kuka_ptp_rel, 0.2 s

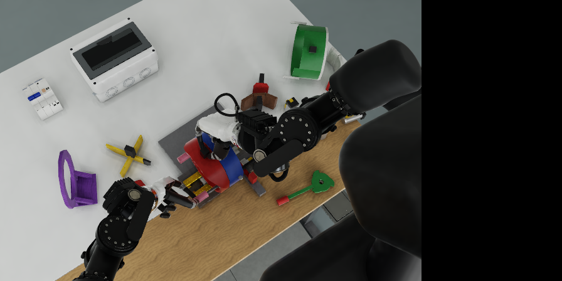R joints 110 7 -41 87 9 -37 -30, 402 26 180, -10 73 -67, 99 13 0, 14, tips -110 118 150, -123 159 165, -106 114 121, -122 112 104, -143 110 95. L joints -51 25 -15 -72 42 -21 30, 344 89 99, -40 -84 -38, 76 -7 -64, 14, tips 48 118 186, 51 169 197, 52 125 145, 71 130 131, 93 133 126. Camera 27 244 1173, 36 -22 -91, -52 -85 0

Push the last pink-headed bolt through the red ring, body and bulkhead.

R: GRIP(0.0)
L: PTP_REL {A1 -0.08, A2 -0.58, A3 0.11, A4 0.47, A5 0.13, A6 0.12, A7 -0.02}
L: GRIP(5.2)
